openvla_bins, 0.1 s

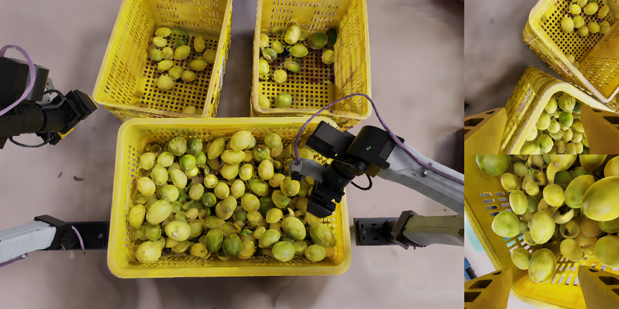R 204 115 718, -28 64 71, 38 -61 70, 62. L -360 -86 679, 12 -13 98, 79 -59 -17, 69. Camera 1070, 1 -22 -98

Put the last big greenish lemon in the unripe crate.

128 131 129 128 129 128 170 128 128 128 128 128 128 187
